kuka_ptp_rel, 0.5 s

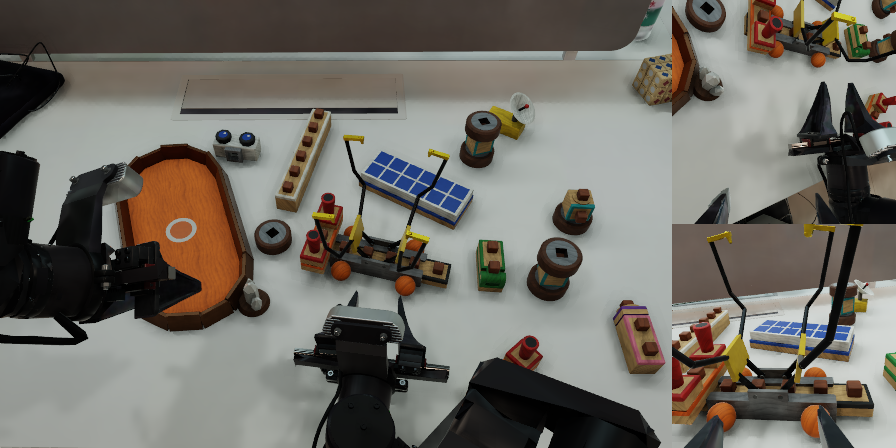R joints 59 128 48 85 69 -9, 355 -36 80, 98 -19 1, -19 -98 7, 48. L joints -10 72 68 -50 28 -13, 299 163 212, 40 -57 -72, -23 -82 52, 43. Camera -1 3 698, 61 1 -79, 0 -100 -2

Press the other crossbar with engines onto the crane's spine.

R: PTP_REL {A1 -12.46, A2 -51.97, A3 -27.12, A4 -40.53, A5 -39.54, A6 -4.52}
R: GRIP(46.1)
L: GRIP(42.3)
